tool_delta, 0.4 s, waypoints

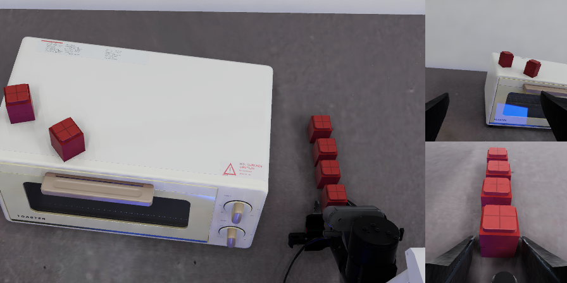R 270 912 494, -7 44 89, 100 0 7, 48. L -284 648 230, 18 4 98, 97 -20 -17, 93. Camera 921, 7 83 56, 100 -9 0

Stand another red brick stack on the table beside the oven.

R614478396508497495501 L500500500
